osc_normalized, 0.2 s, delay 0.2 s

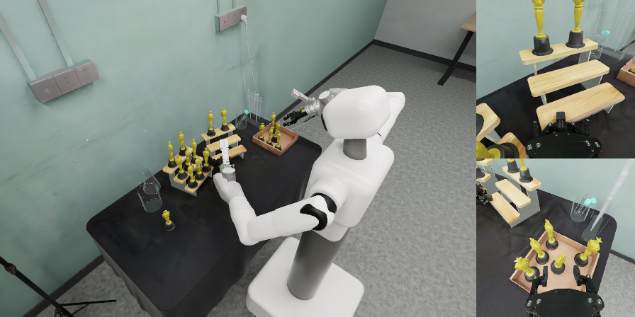R 480 -450 153, 69 37 -62, 48 -88 1, 48. L 627 -50 71, 71 -60 -37, -64 -77 0, 0. Camera -118 752 1115, 45 -57 -69, -78 -62 0

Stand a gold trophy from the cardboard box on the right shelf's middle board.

[0.112, 0.063, -0.086, 0.003, 0.000, 0.002, -0.38, 0.000, 0.000, 0.000, 0.000, 0.000, 0.000, 1.00]
